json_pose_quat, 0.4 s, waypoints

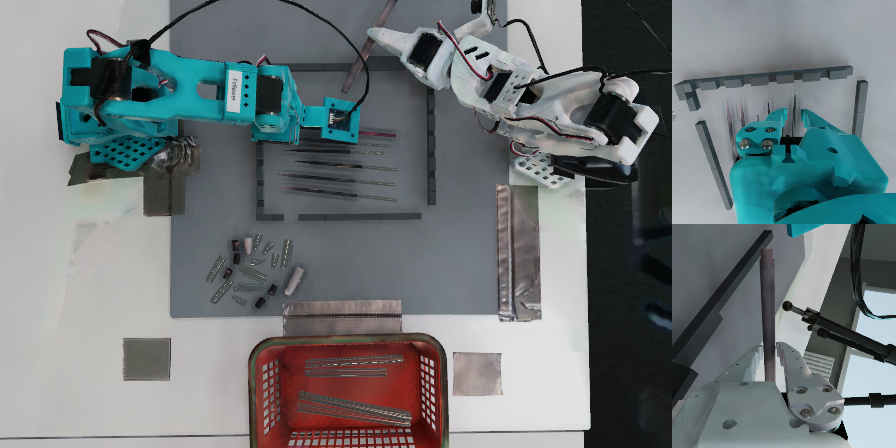R 102 -39 69, 44 81 -39, 13 37 92, 9. L -6 61 36, -2 -1 -100, 100 -4 -2, 12. Camera -117 -19 865, 1 2 -100, 5 -100 -2
{"right": {"position": [0.102, -0.039, 0.069], "rotation": [0.153, 0.183, 0.813, 0.531], "gripper": 0.009}, "left": {"position": [-0.006, 0.061, 0.036], "rotation": [0.003, -0.720, -0.694, 0.008], "gripper": 0.012}}

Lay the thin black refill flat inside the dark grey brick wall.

{"right": {"position": [0.100, -0.038, 0.069], "rotation": [0.154, 0.182, 0.813, 0.532], "gripper": 0.000}, "left": {"position": [-0.006, 0.057, 0.043], "rotation": [-0.002, -0.426, -0.905, 0.021]}}
